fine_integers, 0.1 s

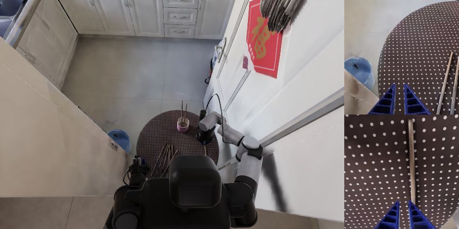R 349 -179 49, -17 0 -98, -6 -100 1, 14. L 244 235 131, 82 0 -57, 0 -100 0, 13. Camera 37 37 1314, 39 0 -92, -2 -100 -1
34869,-17886,4916,31276,-895,-2759,1384,24404,23513,13134,-27829,-45,-14520,1327

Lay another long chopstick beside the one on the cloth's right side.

33944,-14457,4816,31366,-1991,-2735,1238,24409,23489,13147,-27831,-29,-14537,1289
